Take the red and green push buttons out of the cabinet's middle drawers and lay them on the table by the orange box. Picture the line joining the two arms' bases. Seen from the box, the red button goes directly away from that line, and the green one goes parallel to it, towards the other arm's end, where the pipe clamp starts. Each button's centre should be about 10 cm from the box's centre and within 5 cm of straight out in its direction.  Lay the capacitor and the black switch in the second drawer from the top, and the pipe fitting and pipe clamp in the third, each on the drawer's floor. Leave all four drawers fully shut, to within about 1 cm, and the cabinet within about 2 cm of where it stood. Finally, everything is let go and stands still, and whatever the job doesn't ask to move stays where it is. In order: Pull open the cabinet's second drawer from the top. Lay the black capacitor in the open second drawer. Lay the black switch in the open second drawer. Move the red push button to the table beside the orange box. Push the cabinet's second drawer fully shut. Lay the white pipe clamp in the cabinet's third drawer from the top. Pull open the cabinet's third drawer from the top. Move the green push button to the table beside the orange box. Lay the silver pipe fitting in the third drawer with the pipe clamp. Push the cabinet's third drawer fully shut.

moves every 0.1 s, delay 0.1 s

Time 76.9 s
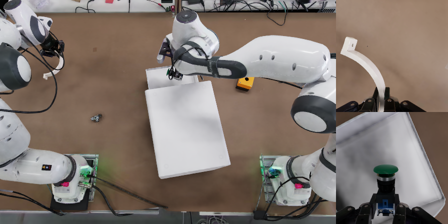C572 R511722373497600492527508596030e600617304 L347741413499600500584500555008e379612316

R505492495497498500490
R504492496497498500490
R504492496497498500490
R504492496497498500490
R504492496497498500490
R504492496497498500490
R504492497
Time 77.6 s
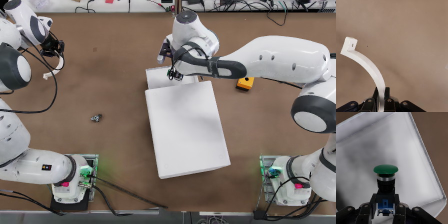C572 R512722373497600491527509596030e600617304 L347741413499600500584500555008e379612316

R503492498
R502493499
R500495499
R499498499
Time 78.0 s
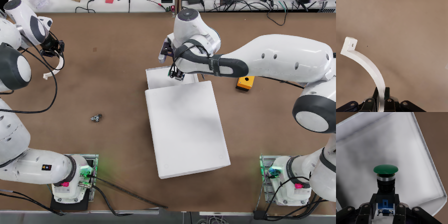C572 R513721372497599490526511596030e601616304 L347741413499600500584500555008e379612316

hold
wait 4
R508500501500508500490 L513496496500503500493
R518500502500517499490 L527493493500507500493
R528500504501524499490 L539490489500510500493
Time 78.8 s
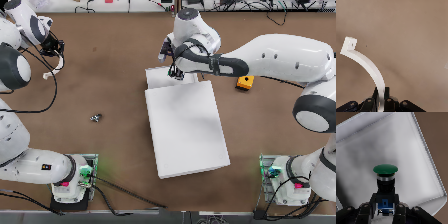C572 R513720372497599489528512595030e601616303 L348741413500600500584500554008e379612316

R536501503502528498490 L546486484500512500493
R538500502502530498490 L547483478500514501493
R538500501503531499490 L546480473500515501493
R537501500503531499490 L543479470500515502493
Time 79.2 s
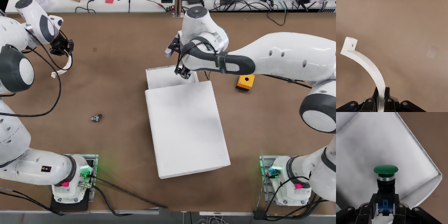C572 R522720374497599489551511586030e605613302 L362740414502600500588498547008e382611314

R537501500503531499490 L541480470500516502493
R537501500503531499490 L540481470500516502493
R536501500503531499490 L540482470500516503493
R536501501503531499490 L539482470500516503493
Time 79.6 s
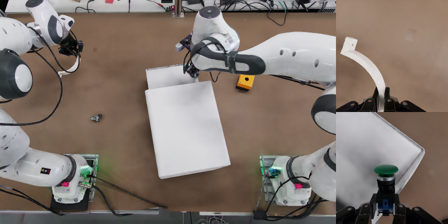C572 R532721375496599491573509568030e609609299 L376736410502600500593498536008e385607309

R535501501503531499490 L539482471500516503493
R535501501503531499490 L539482471500515503493
R534502500503530499490 L538482471501515502493
R533503500503530499490 L538483472501515502493
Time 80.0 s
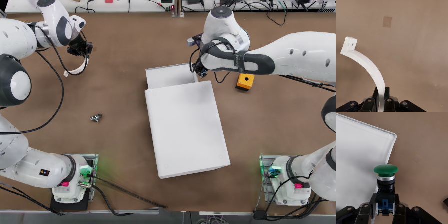C572 R542721376497600492590507544030e613605297 L390732406502600500597498524008e388604304

R532504500504530499490 L537483472501516503493
R532506501504531499490 L537483472501516503493
R531508501504530499490 L537483473501516503493
R531511501504530499490 L537483473501516503493
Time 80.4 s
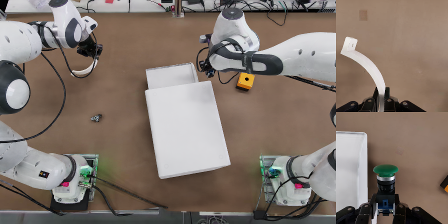C572 R551722377496600493599505517030e616603295 L404729402503600500599498512008e390602300

R530512501504530499490 L536483473501516503493
R529515501504530498490 L535484474501516503493
R529516500504530498490 L534484475501516503493
R528517501504529498490 L534485475501516503493
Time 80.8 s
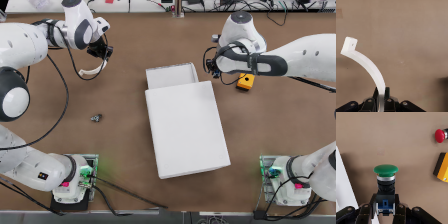C572 R559727378497600495599503488030e618602294 L418726398503600499600497500008e392601297

R528517501504529498490 L534486476502516503493
R527517501504529498490 L534487477502516503493
R527518502504529498490 L534488479502516503493
R526519502504529498490 L534490479502516503493
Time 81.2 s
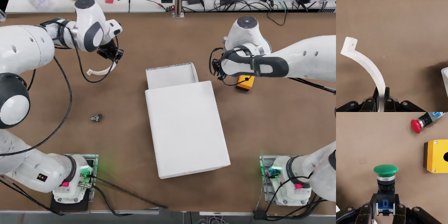C572 R567732378497600496592501460030e619602295 L432724393503600499599497488008e394600295

R525520502504528498490 L535491481502516504493
R521525503504525498490 L535492483502516504493
R518530503504521498490 L536493485502516503493
R511539503504515498490 L537494487502516503493
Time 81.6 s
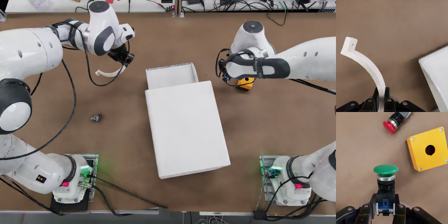C572 R574738379498600497579499438030e619603296 L445722388503600499597497476008e397600294

R505547504504510498490 L537496488502516503493
R501553504504506499490 L537498489502516504493
R499555505503505499490 L539500491502516504493
R498546504503503499490 L540502492502516504493
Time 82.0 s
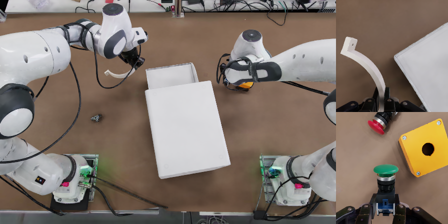C572 R577749378499600498573499431030e616606299 L458721383503600499593496464008e400601293

R498535505503502500490 L540503493502516504493
R497522507503501500490 L540503494502516504493
R497512509503501501490 L540503494502516503493
R497506510503501501490 L541502495502516503493
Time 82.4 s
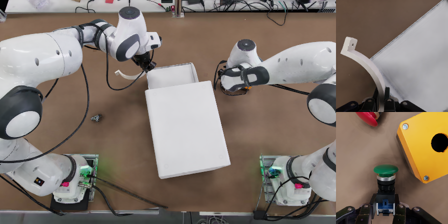C572 R577759377501600498572498430030e611610304 L472721379503600498588497453008e404602294

R498503510503501501490 L541502495503516503493
R498503509503500501490 L541502495503516504493
R498504508 L542502495503516503493
R498504508 L543502494503516503493
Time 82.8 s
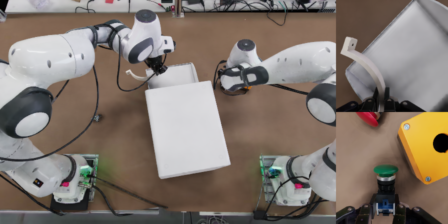C572 R577760377500600498571498430030e611611304 L485721375503600498582496442008e409605296

R498504508 L543502495503516503493
R498504508 L542503495503516503493
R498504508 L542503496503516503493
R499504507 L540507497503516503493
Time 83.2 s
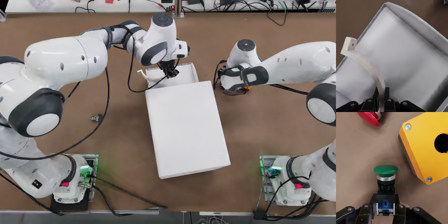C572 R577760378500600499571499430030e611611304 L499721371503600498574496433008e414609299

R500504505 L537510498503516503493
R500503503 L528521501503516503493
R500503502 L520529503503515503493
R499503501 L511526505503512503493
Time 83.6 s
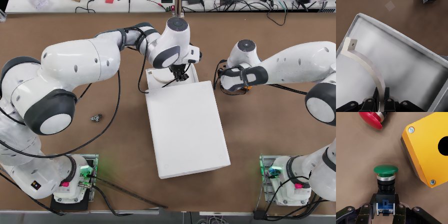C572 R577760379499600500571501430030e611611305 L509724368503600497565496424008e419614301

R500503500 L506526507504509502493
R500503500 L504523508505507502493
R500503500 L503520507505506501493
R500503500 L503518506505506501493
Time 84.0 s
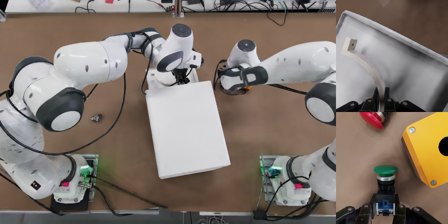C572 R577760379499600500571501430030e610611305 L511732368501600496561496421008e423618304

R500503500 L503515506505506501493
R500503500 L503511506505506501493
R500503500 L503510506505505500493
R500503500 L503509506505505500493
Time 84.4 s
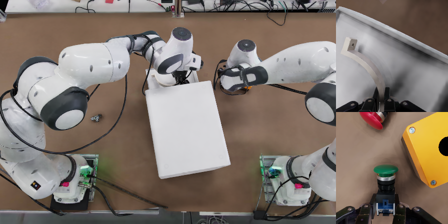C572 R577760379499600500571501430030e610611305 L511736368501600496560496420008e424619305

R500503500 L503510506505505500493
R500503500 L502511505505505501493
R500503500 L501511505505505501493
R500503500 L501508505505505501493
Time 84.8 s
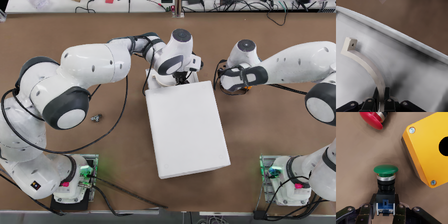C572 R577760379499600500571501430030e610611305 L511738368501600496560496420008e424620306

R500503500 L502505505505505501493
R500503500 L502503505505505501493
R500503500 L502502505505505501493
R500503500 L502502506505504501493
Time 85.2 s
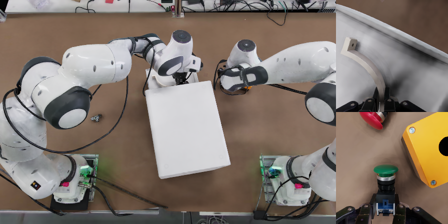C572 R577760379499600500571501430030e610611305 L511739368501600496560496420008e424621306

R500503500 L502502506505504501493
R500503500 L502502504504504500493
R500503500 L501502504504503500493
R500503500 L501502504504503500493
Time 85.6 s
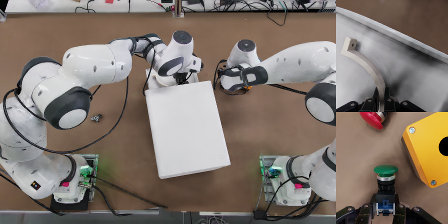C572 R577760379499600500571501430030e610611305 L511739368501600497559497419008e425621306

R500503500 L500502503503503501493
R500503500 L499502503503503501493
R500503500 L499502503503503501493
R500503500 L499502503503503501493
R500503500 L499502503503503501493
R500503500 L500502503503503501493
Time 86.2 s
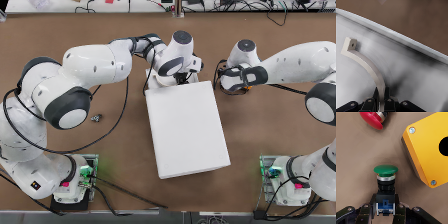C572 R577760379499600500571501430030e610611305 L512739369501600498559498419008e425621306

R500503500 L500502502503502500493
R500503500
R500503500
R500503500 L498501501
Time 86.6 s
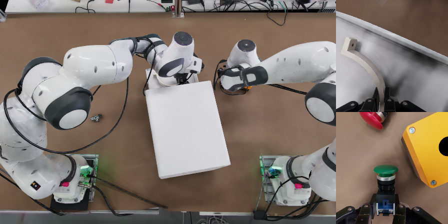C572 R577760379499600500571501430030e610611305 L512740369501600499557499418008e425621306

R500503500 L497501501
R500503500 L497501500
R500503500 L497501500
R500503500 L497501500
R500500500 L497501500501500501521
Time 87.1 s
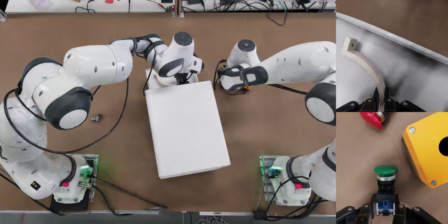C572 R577760379499600500571501430030e610611305 L512740369501600500557499418008e425621306

R500497500 L497501500501500501522
R500498500500500500521 L497501500500500501521
R500498500500500500521 L497501499500500501510
R500498500500500500521 L497501499
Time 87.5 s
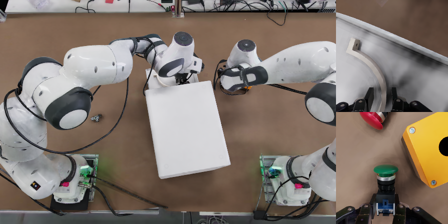C572 R577760379499600500571501430033e610611305 L512740369501600500557500418029e425621306

R500497500500500500514 L497501499
R500496499 L497501499
R499494499 L497501499
R500494499 L497501499
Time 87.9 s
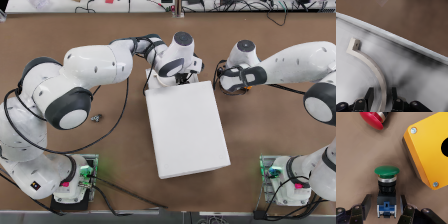C572 R577761380500600501571501430050e610612305 L512740370501600500557500418029e425621306

R500494498 L498500499
R500494498 L498500499
R500494498 L498500499
R500494498 L498500499
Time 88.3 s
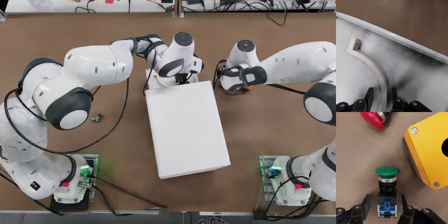C572 R577761380500600501571501430050e610612305 L512740370500600500557500418029e425621306

R500494498 L498500499
R500494498 L498485499
R500495498 L498470499
R500481497 L498455499500501500540
R501467497 L499443499500501500540
R501453496 L498437497500502500540
R503444494 L498437496499502500528
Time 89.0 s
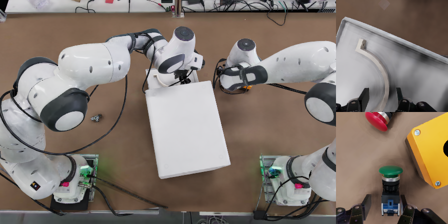C572 R575758381498600501571502430050e611611304 L511731370499600501557501418050e424618304

R506439492499500498535 L499440494498502500516
R507440491499501497535 L499443494
R508442490499501497534 L497447492497502500500
R508445489499502497522 L494450491497502499500
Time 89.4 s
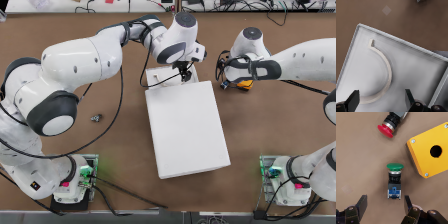C572 R575743382497600501572503431069e617605298 L510715371497600502555503417072e420613300

R508447490499502496510 L488455488497502499500
R508447491499502496500 L482458486497502499500
R508447492500502496500 L473463483496502499500
R508447492500502496500 L465467480496502499500
